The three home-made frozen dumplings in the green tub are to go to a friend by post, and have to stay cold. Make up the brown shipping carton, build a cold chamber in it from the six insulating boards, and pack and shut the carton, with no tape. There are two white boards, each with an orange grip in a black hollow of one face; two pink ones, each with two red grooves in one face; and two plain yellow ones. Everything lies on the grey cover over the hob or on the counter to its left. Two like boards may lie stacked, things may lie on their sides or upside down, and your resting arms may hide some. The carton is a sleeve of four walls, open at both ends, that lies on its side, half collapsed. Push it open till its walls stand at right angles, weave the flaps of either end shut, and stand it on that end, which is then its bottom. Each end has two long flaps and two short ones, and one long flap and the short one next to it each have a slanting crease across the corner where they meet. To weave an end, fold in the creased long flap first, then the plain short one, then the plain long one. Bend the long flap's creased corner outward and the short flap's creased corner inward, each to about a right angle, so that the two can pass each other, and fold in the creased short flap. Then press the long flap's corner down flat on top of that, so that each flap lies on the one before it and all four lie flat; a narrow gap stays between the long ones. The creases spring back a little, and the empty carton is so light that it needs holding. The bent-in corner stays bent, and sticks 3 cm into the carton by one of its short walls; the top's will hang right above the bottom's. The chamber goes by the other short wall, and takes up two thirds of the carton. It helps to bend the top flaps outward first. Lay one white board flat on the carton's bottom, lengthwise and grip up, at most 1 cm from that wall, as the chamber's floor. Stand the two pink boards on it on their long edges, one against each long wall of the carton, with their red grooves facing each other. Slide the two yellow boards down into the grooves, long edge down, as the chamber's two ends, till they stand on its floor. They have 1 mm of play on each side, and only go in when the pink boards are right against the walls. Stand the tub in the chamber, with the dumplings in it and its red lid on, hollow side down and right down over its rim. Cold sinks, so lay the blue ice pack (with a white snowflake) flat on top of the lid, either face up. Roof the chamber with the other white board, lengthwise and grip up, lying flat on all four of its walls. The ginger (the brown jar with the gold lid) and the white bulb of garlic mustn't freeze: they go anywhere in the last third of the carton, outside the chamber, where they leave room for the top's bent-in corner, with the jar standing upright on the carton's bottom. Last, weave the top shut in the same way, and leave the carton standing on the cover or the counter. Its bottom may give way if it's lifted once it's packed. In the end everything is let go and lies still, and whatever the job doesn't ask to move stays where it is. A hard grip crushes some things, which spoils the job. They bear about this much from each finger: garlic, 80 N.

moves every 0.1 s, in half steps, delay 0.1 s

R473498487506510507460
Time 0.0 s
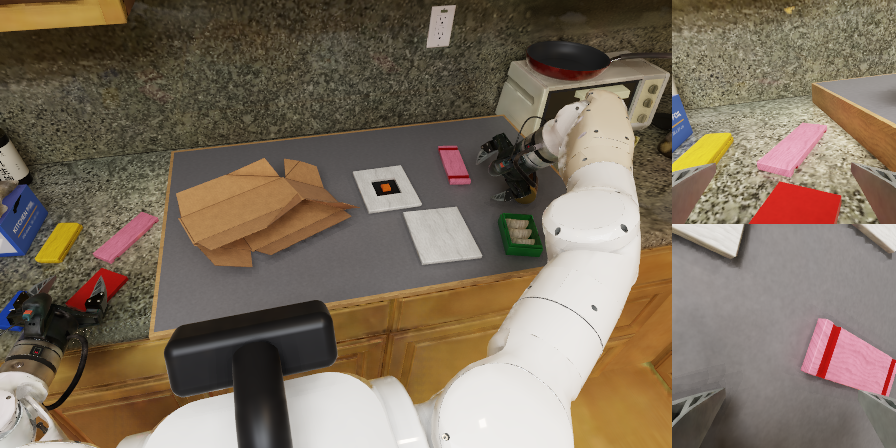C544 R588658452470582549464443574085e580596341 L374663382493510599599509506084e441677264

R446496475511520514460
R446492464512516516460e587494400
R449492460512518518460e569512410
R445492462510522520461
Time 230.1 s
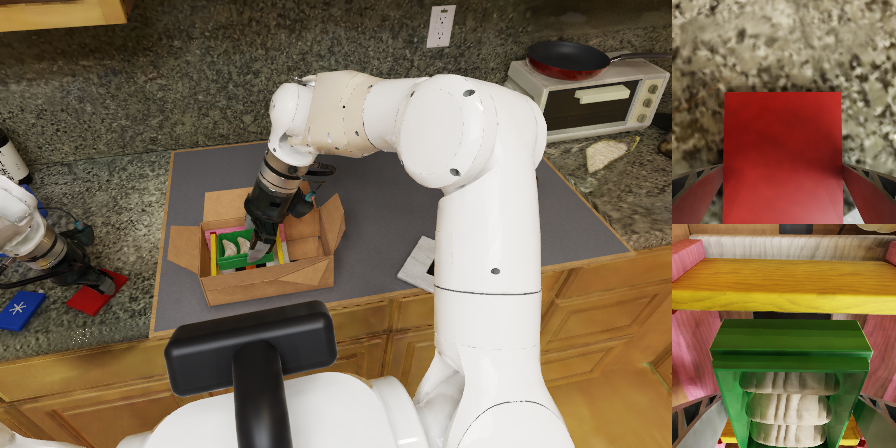C544 R456651391459591491523501403070e531556339 L374682389509597524593500463069e383577302

R500522500
R502526498
R504522497
R504518497
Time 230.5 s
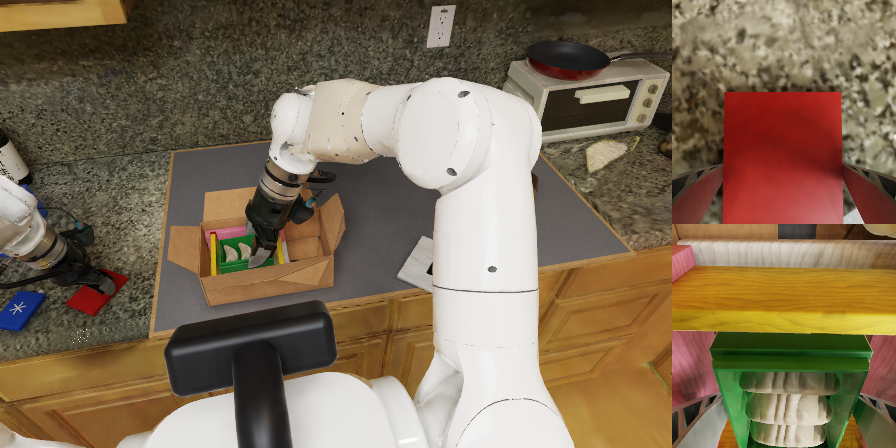C544 R456655391459591491523501403070e531557340 L374682389509597524593500463069e383577302

R502516500
R502516500
R502516500
R502512498
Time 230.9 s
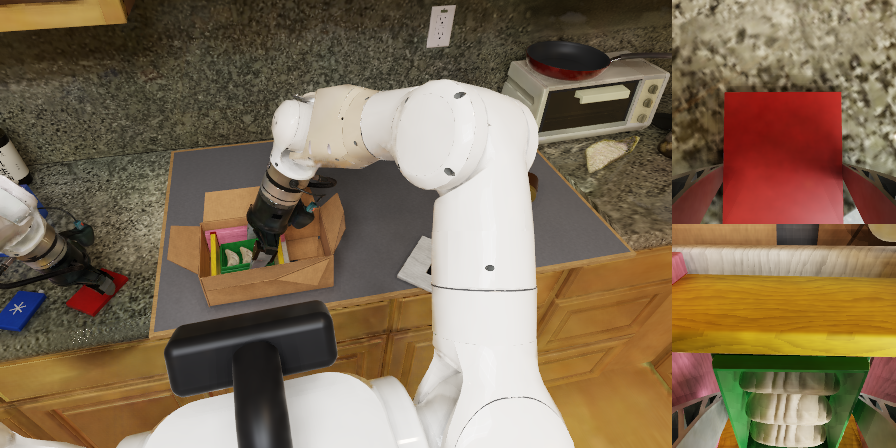C544 R456658391459591491523501403070e531558341 L374682389509597524593500463069e383577302

R502506498
hold
hold
hold
R502502500500498500514
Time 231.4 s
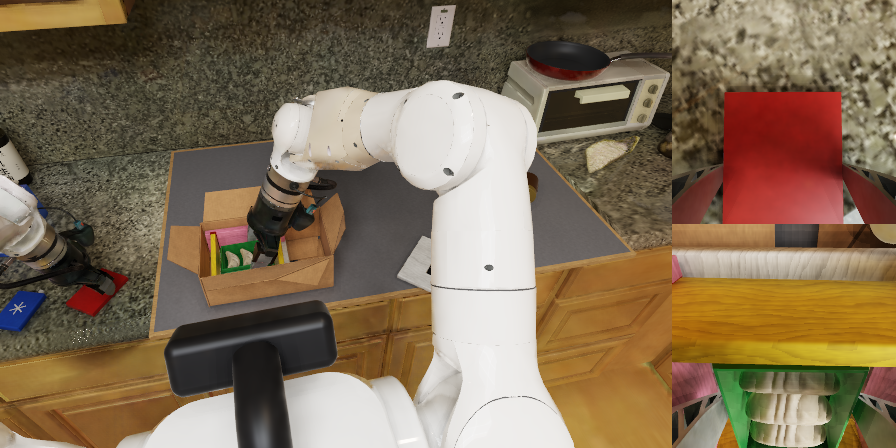C544 R456659391459591491523501403070e530559341 L374682389509597524593500463069e383577302

R502502500500498500505
R502472500
R500440500
R497404507
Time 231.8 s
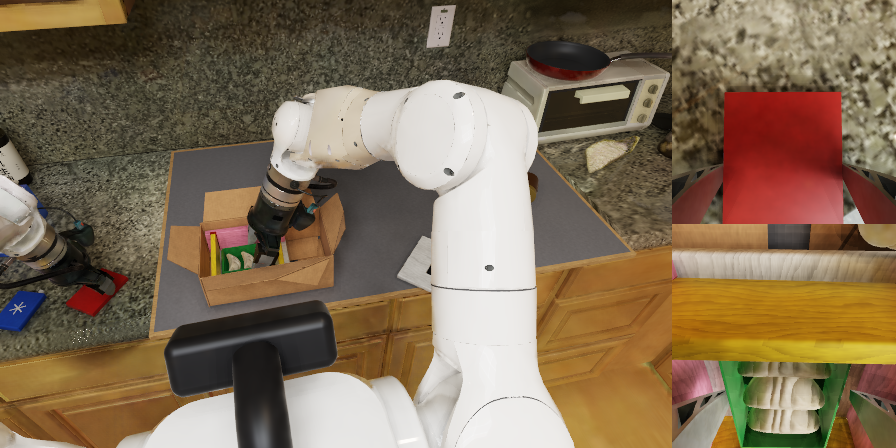C544 R456657390460591490524499403075e531558341 L374682389509597524593500463069e383577302

R497386505
R497378505
R495378505
R495426505
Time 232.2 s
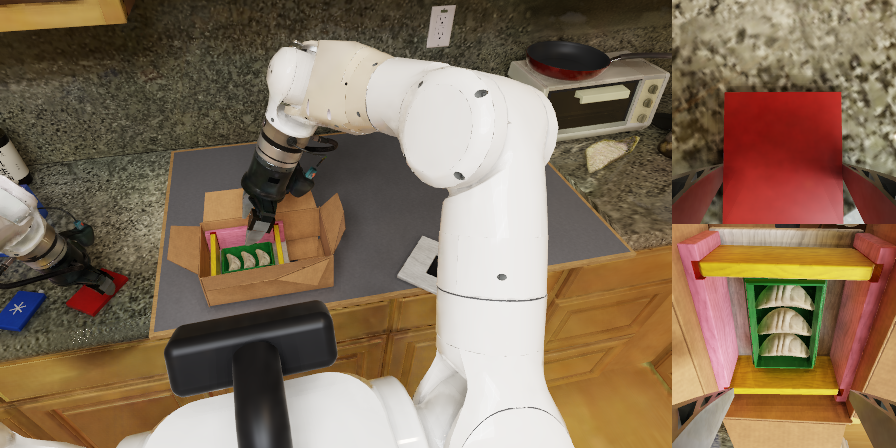C544 R456635390460591490523499403075e531552335 L374682389509597524593500463069e383577302

R497474505
hold
hold
R528496506507496492504 L504470499
R558490514513492485500 L506440499
